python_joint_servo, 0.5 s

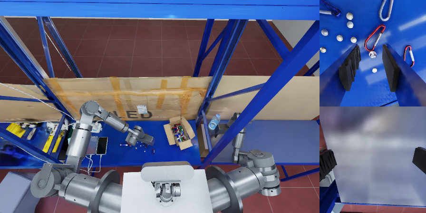R joints 121 -60 -71 -102 11 141 -7, 408 -523 75, -2 1 -100, 2 -100 -1, 96. L joints -13 84 48 -107 -87 44 -90, 375 109 51, 5 -11 -99, -41 -91 8, 27. Camera -128 36 1299, 57 -4 -82, -4 -100 1
right.servo_j([2.106, -1.053, -1.240, -1.789, 0.191, 2.460, -0.131])
right.gripper.move(0.096)
left.servo_j([-0.227, 1.464, 0.837, -1.866, -1.517, 0.769, -1.576])
left.gripper.move(0.027)

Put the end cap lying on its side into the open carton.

left.servo_j([-0.328, 1.417, 0.957, -2.005, -1.603, 0.745, -1.738])
